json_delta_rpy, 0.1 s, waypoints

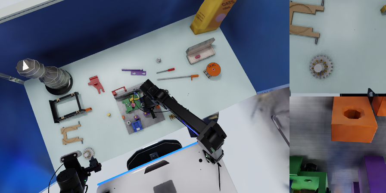R 374 -53 41, 1 44 -90, -100 0 -2, 6. L 230 272 194, 47 -1 -88, -2 -100 0, 79. Camera 284 -35 968, 14 -6 -99, -37 -93 0

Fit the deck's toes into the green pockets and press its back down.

{"right": {"position": {"x": 0.1, "y": -2.1, "z": -9.2}, "rotation": {"roll": 4.4, "pitch": 0.5, "yaw": 0.1}, "grip": 0.00}, "left": {"position": {"x": -0.2, "y": 0.1, "z": -0.1}, "rotation": {"roll": -0.1, "pitch": 0.2, "yaw": 0.1}}}
